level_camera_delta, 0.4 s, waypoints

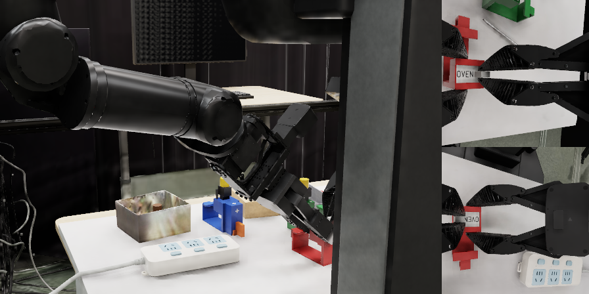R 193 324 904, -45 85 -28, -54 0 84, 8. L 173 352 891, 61 70 38, 53 0 -85, 38. Camera 400, 0 21 98, 100 0 0

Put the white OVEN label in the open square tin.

R511500507500500500492 L500499501500500500462
